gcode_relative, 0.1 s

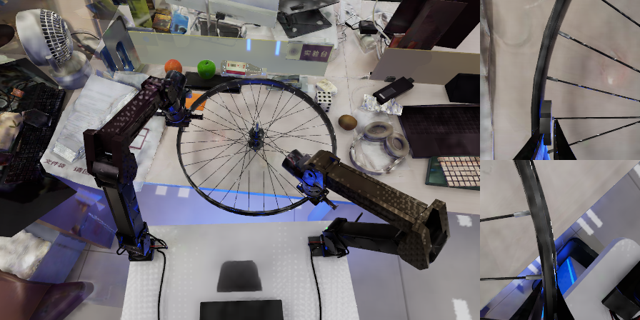R 144 -237 85, 13 -20 -97, -76 -64 3, 10. L 405 187 118, 23 -2 -97, -14 -99 -1, 8. Camera -162 -8 896, 47 0 -88, -3 -100 -1

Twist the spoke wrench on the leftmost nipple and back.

T1 G91 G1 X0.0 Y0.0 Z0.0 A0.0 B0.0 C0.0 S0.0
T2 G91 G1 X-2.2 Y0.5 Z1.5 A-0.3 B-3.8 C0.0 S0.0
